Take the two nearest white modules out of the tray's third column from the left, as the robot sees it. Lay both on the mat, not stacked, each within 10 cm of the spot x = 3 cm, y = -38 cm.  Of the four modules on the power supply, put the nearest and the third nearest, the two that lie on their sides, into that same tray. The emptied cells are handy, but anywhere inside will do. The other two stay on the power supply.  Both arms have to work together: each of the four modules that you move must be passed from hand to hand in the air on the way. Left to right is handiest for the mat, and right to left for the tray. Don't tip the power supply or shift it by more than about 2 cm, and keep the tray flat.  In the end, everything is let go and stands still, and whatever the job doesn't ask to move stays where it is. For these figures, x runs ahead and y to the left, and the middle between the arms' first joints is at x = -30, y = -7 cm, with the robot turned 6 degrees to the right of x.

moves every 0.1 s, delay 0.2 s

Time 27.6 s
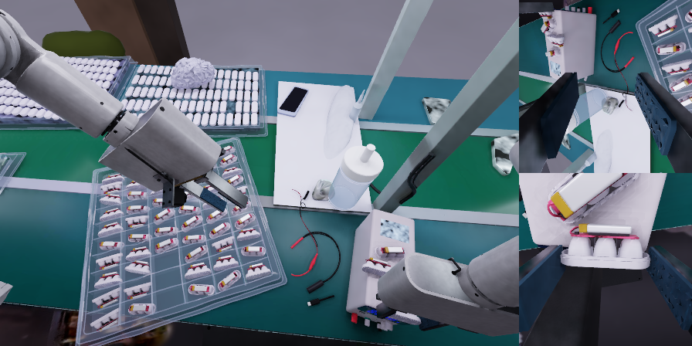C556 R562622253496599488597501474061e629564254 L490589293562577485425564517042e401561261

R500501500500500500485
hold
R500488499 L501501500
R500476500 L502502500
R491467505501493504490 L502502500
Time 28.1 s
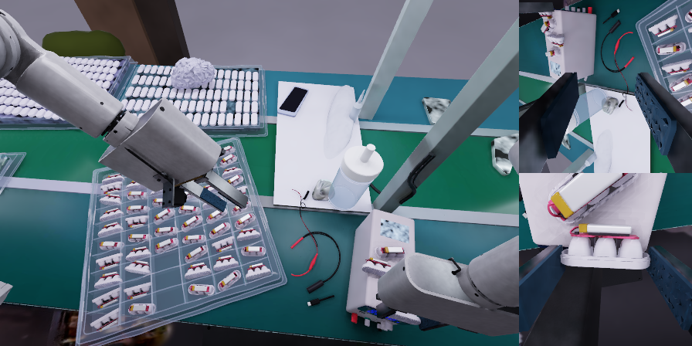C556 R563622253496599488597501474061e629563255 L490589293562577485425564517042e401561261

R483461510503487508490 L502503499
R472477517506480514490 L503504499
R463496522509473519490 L504504499
R461501524512472520490 L504505499
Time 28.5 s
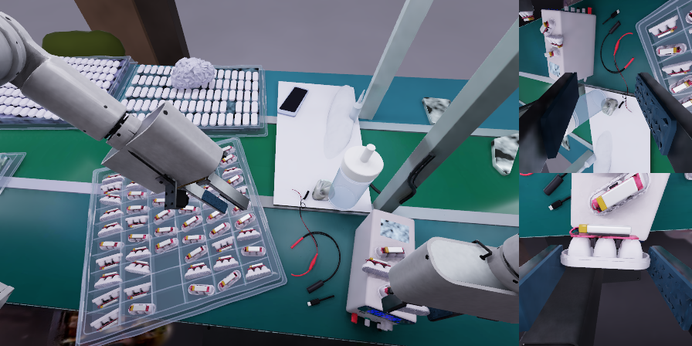C556 R558609257489599490599510489061e628557258 L491590292562577485425564517042e401562261

R461501524514473520490 L504505499
R461501523516474518490 L504505500
R461501523517475517490 L505506499
R461501523520475517490 L505506499
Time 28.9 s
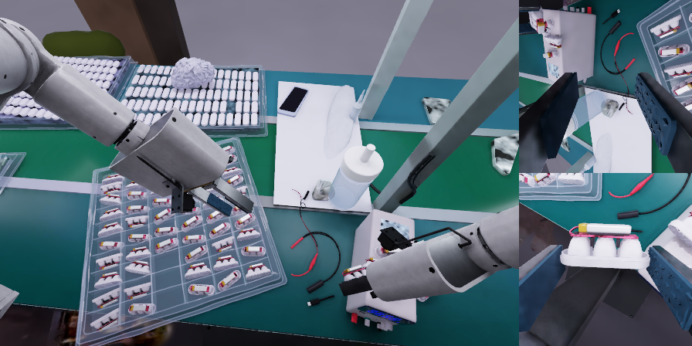C556 R540608267462592499586536537061e632560256 L493592292562577485425564517042e402563261

R461501524521477517490 L504506499
R461501523523478516490 L504505499
R461501523525479515490 L504504499
R463501522525481514490 L503504500500501499500
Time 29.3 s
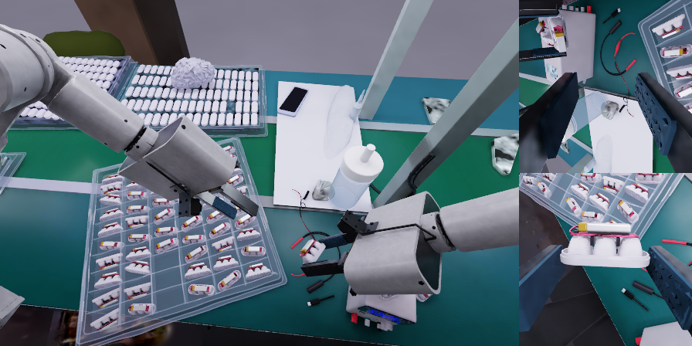C556 R523608278438578508553534577061e633567252 L495595291562577485425564517042e403565260

R464501521525483513490 L503504500
R473501515519489510490 L502503499
R481500510513493507490 L501502499
R490500505507496503490
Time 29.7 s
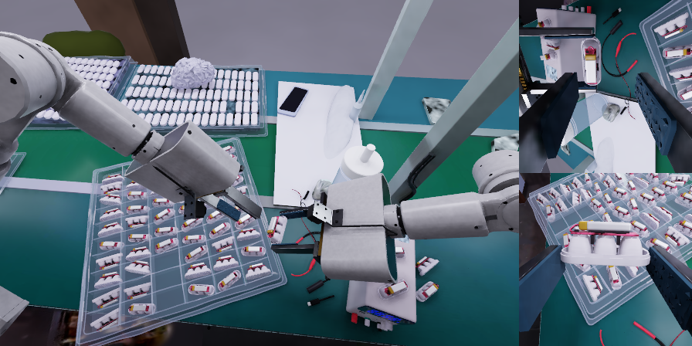C556 R509608289422560516525507597061e631575247 L496596291563576485426565517042e404566260

R498501501
hold
hold
hold
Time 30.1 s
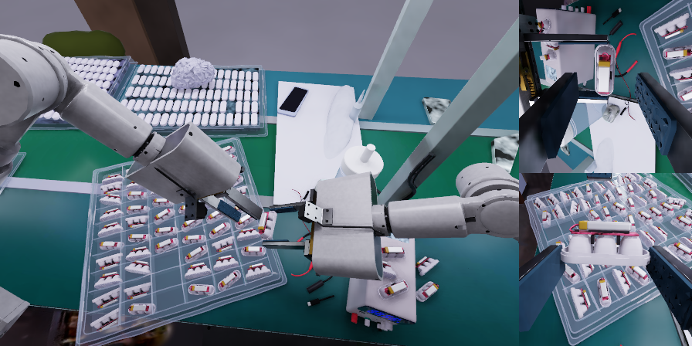C556 R505609291419556517520499598061e630577245 L496597291563576484426565517042e405566259

L508507501502500501500
L516514501503501502500
L517517499502501501494
L516518498501500501494
L515517498
L513515498
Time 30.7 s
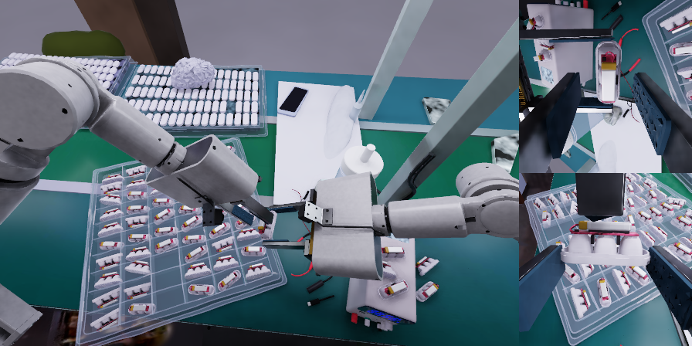C556 R505609291419556517520499598061e630577245 L502603291562578487425563520038e408568259

L507509498500501500471
L502503499500501500471
L500500500500500500482
L500499500500500499487
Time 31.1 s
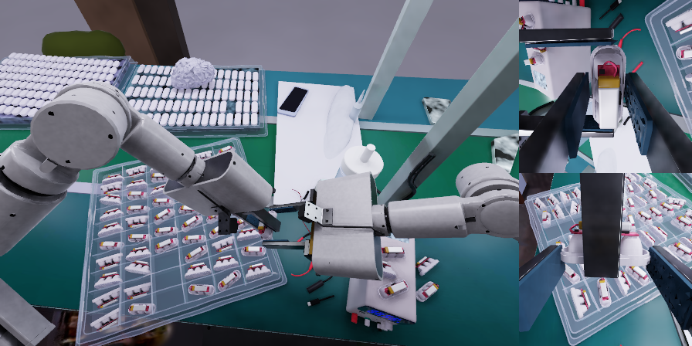C556 R505609291419556517520499598061e630577245 L506608290561578486424562520024e412570258

L500500500500500499487
L500500500500500500487
hold
hold
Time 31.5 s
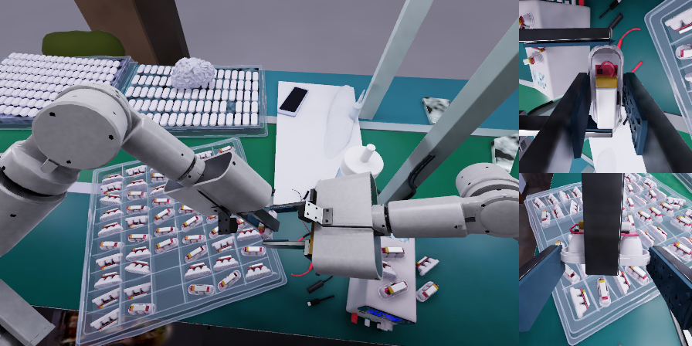C556 R505609291419556517520499598061e630577245 L506608290561578486425562520022e411571258

R500500500500500500518
R500499500500500500518
R500499500500500500512
hold
R509494498 L492492501500499500490
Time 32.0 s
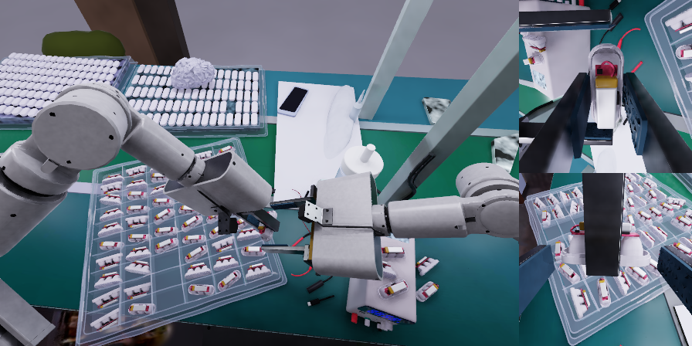C556 R505609291419556517520499598078e630577245 L506608290561578486425562520022e411570258

R518488497 L484484502499498501490
R528489494493508495500 L475495499492488507490
R535491492485515490500 L468508495486478512490
R532494493484519488500 L465517492485474514490
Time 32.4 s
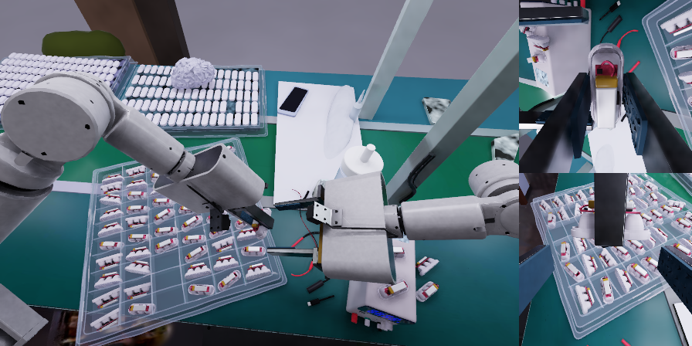C556 R509605288419557517522502597078e633575246 L502605290560579487422561514022e409570258

R528499493482524486500 L466521491484471514490
R527500492483526486500 L466522491486470514490
R526500491484527486500 L466522491487470515490
R526500491486529487500 L467522491488469514490
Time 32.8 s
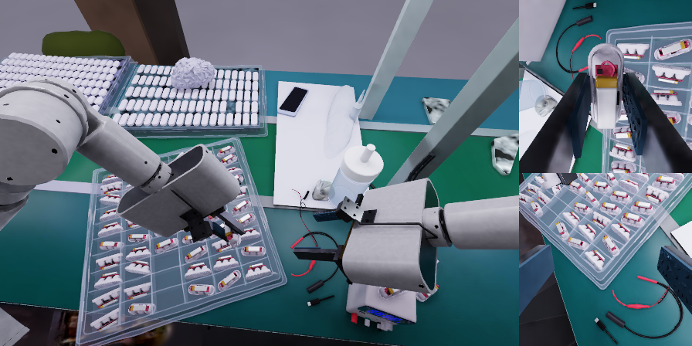C556 R523604285438575522556522580078e635567252 L487611287547588490416542466022e404571256

R526499491488530487500 L467521491490468513490
R526499491490530487500 L466522491492468513490
R526498490492531488500 L467522491493468513490
R526499490494532488500 L467521491494467513490
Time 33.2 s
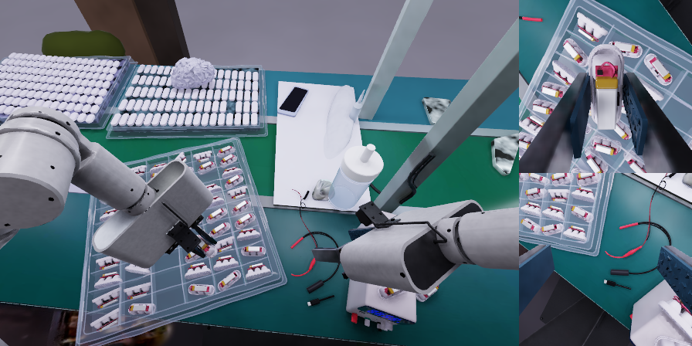C556 R535604280466590526589522540078e623560258 L473621284532595494438515423022e400576252

R525499490496532488500 L467521491495467512490e493510489
R529506491499528489500 L466522491497467512490e493512487
R534515492500524491500 L466522491498466512490
R528517495499512495500e511503499 L471528491499470510490
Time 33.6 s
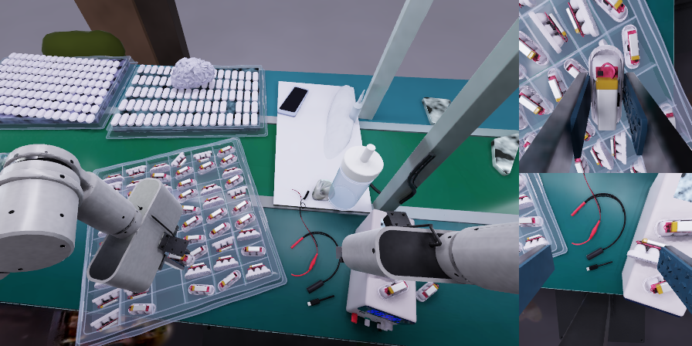C556 R547604275496596527599507491078e611557260 L458630280515599497485500401022e398581247

R520518497499502498500e521500501 L475535492500475509490
R511510500 L486539495501486505490
R503502500 L497539499
L499530500
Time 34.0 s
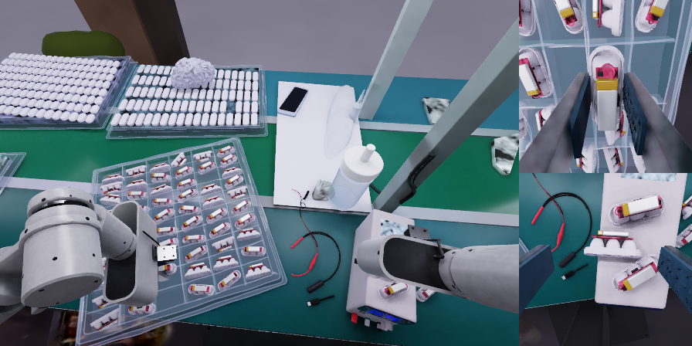C556 R557611273507596526597499475078e613558259 L446644277501600500526500404022e397588239

L500521499
Re503490504 L500511499500500500514
Re504488505 L499502500499500500509
hold
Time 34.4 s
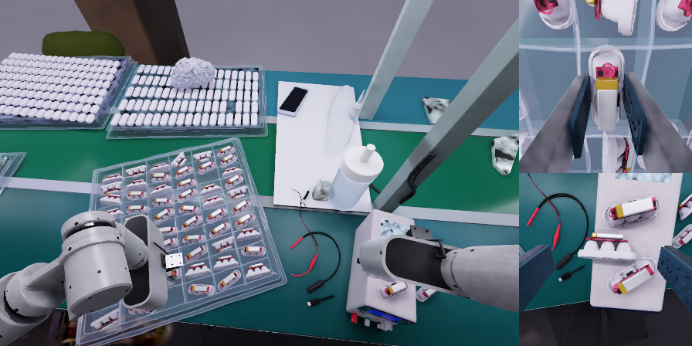C556 R558611273507596526597499475078e614558259 L446655277500600500528500404024e396591234

Le503503497
Le503503497
hold
hold
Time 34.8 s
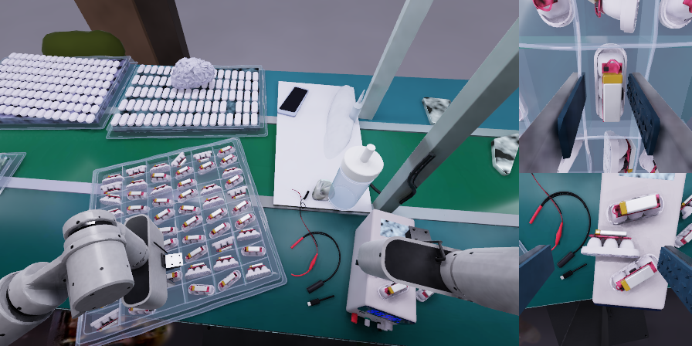C556 R557611273507596526597500475078e615555260 L445655277500600500528500404031e397592234

hold
R501505501495498501500 L500494500
R502510502491497502500 L501489500
R503512503489496503500 L501484500
R503513503487495503500 L500480500
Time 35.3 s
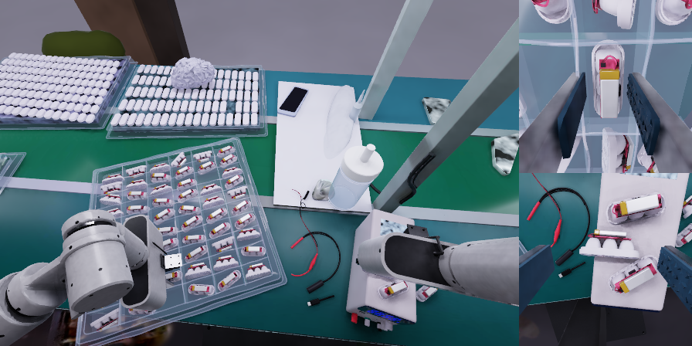C556 R557613274506597522597499477078e616556260 L445654277500600499528500404031e397592234

R503514502491497502500 L500479500
R502516501495499501500 L500478501
R501515500 L500482501
R500514500 L500486500
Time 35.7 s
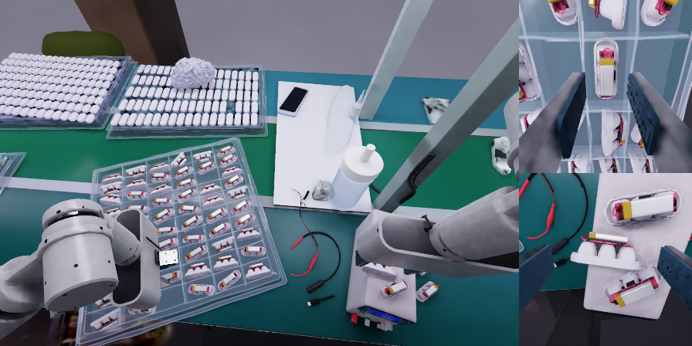C556 R558618275501600507598500483078e621557259 L445646277500600499528499404031e398590236

R500508500500499500467 L500493500
R500502500500500500467
R500500500500500500478
R500500500500500500485
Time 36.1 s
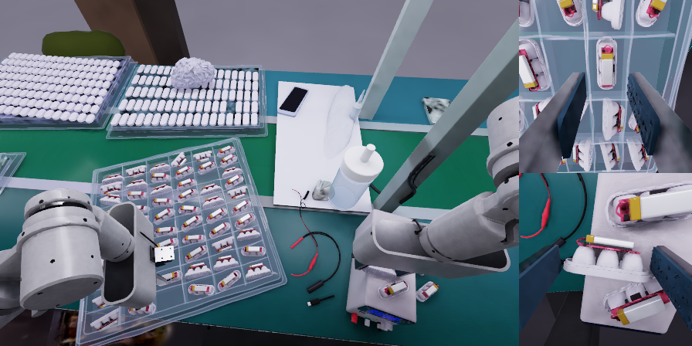C556 R558623275501600506599500483064e622560258 L445641277500600500528500404031e398589238

R500500500500500500485
R500500500500500500485
R500489500 L505494502500497497500
R500477499 L510488504499493495500
R493466502501493504490 L516480506498488492500
R485460504501486508490 L522474509497485489500
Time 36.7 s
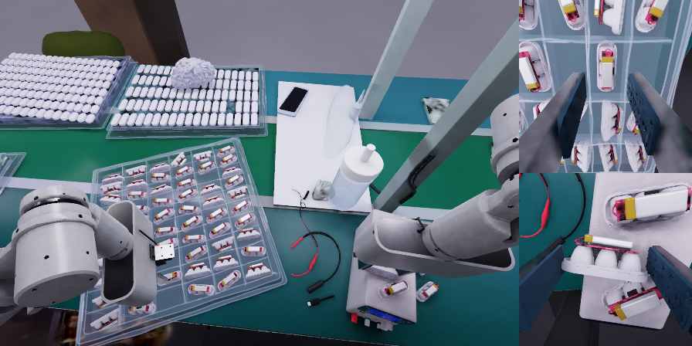C556 R559620274501600505599500483061e622558259 L447639277503600499531498405031e399589239

R474476507504478513490 L526469510495483487505
R465494510507471516490 L529465511493481486505
R464499510509470517490 L530464512492480486500
R464499510510470517490 L530464512491480486500
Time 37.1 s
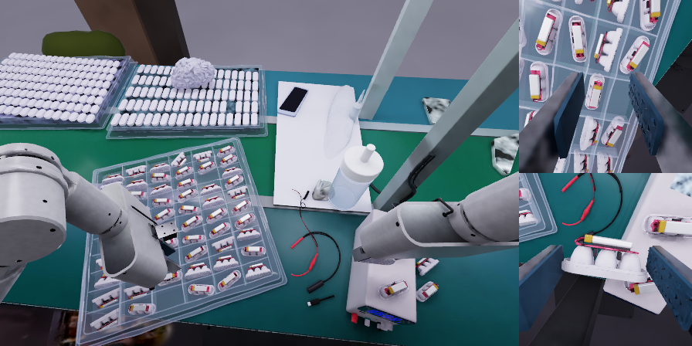C556 R550608277484598509598515511061e624554260 L456627281520598495552485416034e406587242

R464500509513471516490 L530464512490482487505
R464500509515472517490 L530464512489482487505e514486514
R464500509517473516490 L531463512488482487500e511485514
R464499510518475516490 L530463512487483487500
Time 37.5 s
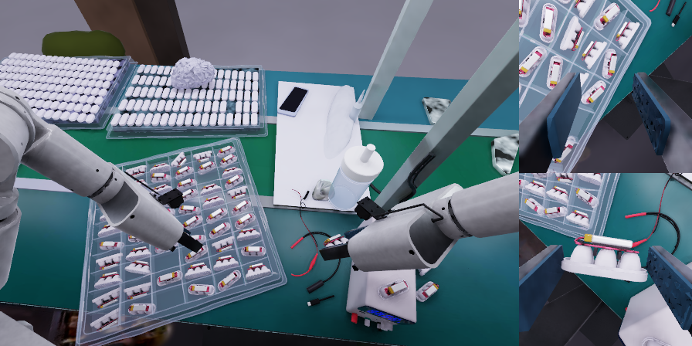C556 R533607281455588512575530559061e631560257 L470612286542590490570461440039e415583248

R463499510520476516490 L531464511486484487505
R464500509522478516490e499528481 L532466511485484487505
R465499508523480516490e495529480 L533485506489489491500e508496503
R466500508523482515490 L533503501493494495500e504504497
